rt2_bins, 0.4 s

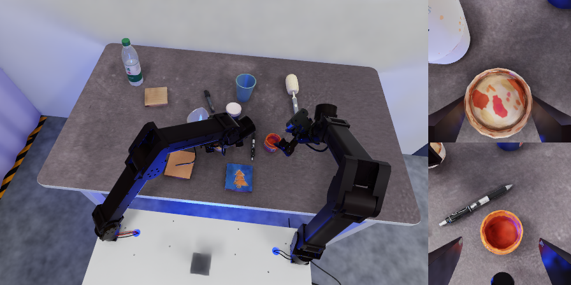R 376 -243 97, 36 52 -78, 82 -57 -1, 80. L 359 -23 38, 41 13 -90, 33 -95 2, 64. Camera -159 -29 879, 52 3 -85, 11 -99 3

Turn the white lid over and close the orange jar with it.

0 128 128 128 128 128 128 31 93 117 148 81 125 114 104
